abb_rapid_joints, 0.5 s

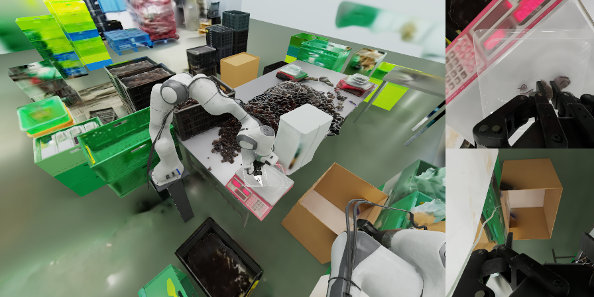R joints 3 -63 9 -160 5 125 7, 345 -440 399, 48 2 -88, 0 100 2, 87. L joints -11 17 -40 -121 14 133 -25, 366 75 154, -1 1 -100, 58 81 0, 13. Camera -131 -254 994, 40 54 -74, 80 -60 0
T_ROB_R: MoveAbsJ [3.4,-63.4,8.7,-160.0,4.6,125.5,6.8], vmax, fine, tool0;
T_ROB_R: g_MoveTo 87.1;
T_ROB_L: MoveAbsJ [-11.3,16.9,-39.9,-121.0,13.7,133.0,-25.3], vmax, fine, tool0;
T_ROB_L: g_MoveTo 13.2;

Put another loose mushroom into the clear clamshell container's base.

T_ROB_R: g_MoveTo 87.4;
T_ROB_L: MoveAbsJ [-13.0,19.6,-37.9,-119.5,15.7,135.1,-25.9], vmax, fine, tool0;
T_ROB_L: g_MoveTo 13.5;
